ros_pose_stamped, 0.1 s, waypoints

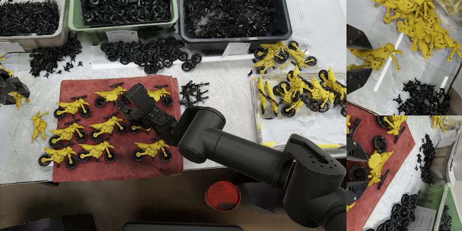R 506 227 24, 54 65 -53, 77 -64 0, 37. L 474 556 52, 17 10 -98, 56 -83 1, 36. Camera 160 50 829, 34 2 -94, 7 -100 0
right_pose: {position: {x: 0.5058, y: 0.2269, z: 0.0238}, orientation: {x: -0.792, y: -0.374, z: -0.437, w: 0.205}}
right_gripper: {position: 0.0366}
left_pose: {position: {x: 0.4745, y: 0.5559, z: 0.0515}, orientation: {x: -0.951, y: -0.293, z: -0.098, w: 0.023}}
left_gripper: {position: 0.0356}

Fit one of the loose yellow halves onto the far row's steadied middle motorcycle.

right_pose: {position: {x: 0.5060, y: 0.2265, z: 0.0237}, orientation: {x: -0.789, y: -0.372, z: -0.441, w: 0.210}}
right_gripper: {position: 0.0284}
left_pose: {position: {x: 0.4755, y: 0.5441, z: 0.0577}, orientation: {x: -0.972, y: -0.212, z: -0.100, w: 0.019}}
left_gripper: {position: 0.0219}
